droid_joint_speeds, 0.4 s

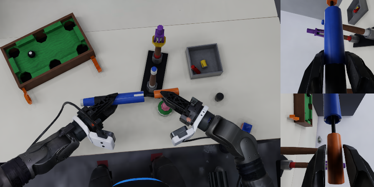R joints -2 -47 -3 -24 -32 -34 18, 271 -83 184, 63 78 -5, 5 3 100, 20. L joints -54 87 -74 -38 2 0 18, 273 44 177, 61 -78 -15, -31 -6 -95, 28. Camera 75 -3 946, 26 -3 -96, -10 -100 0

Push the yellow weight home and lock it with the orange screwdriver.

[0.02, -0.04, -0.03, 0.03, 0.07, -0.03, 0.01, 1.00, 0.00, 0.01, 0.00, 0.00, 0.00, -0.01, 0.00, 1.00]
